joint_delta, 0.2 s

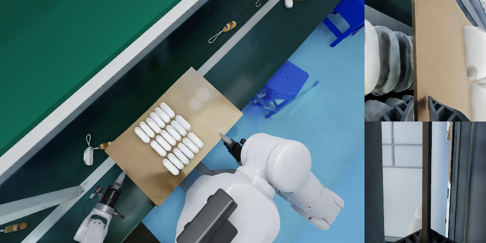R joints 28 83 -87 -83 98 3 74, 101 -263 86, 100 -2 9, 9 -1 -100, 3. L joints 68 -11 -17 -97 -110 17 -33, 314 186 103, 37 -81 -45, -9 -51 86, 11. Camera 164 -44 927, 15 -16 -98, -73 -69 0

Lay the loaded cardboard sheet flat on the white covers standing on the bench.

R499501488497483495501497 L504509502516504496478497
